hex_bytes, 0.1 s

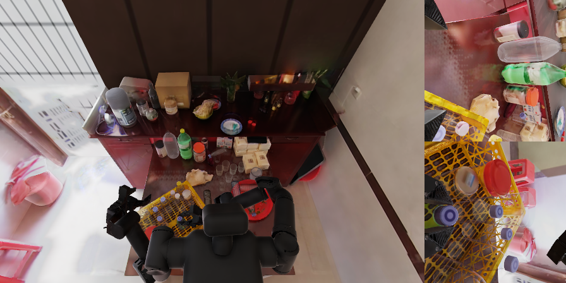R -187 1204 360, -83 56 7, 7 -2 100, 32. L -412 1115 498, 31 59 75, 92 1 -39, 103. Camera 1368, 0 78 62, 100 0 0

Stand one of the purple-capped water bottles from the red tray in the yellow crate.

7FB8008028017F08027C6800800800800800800000
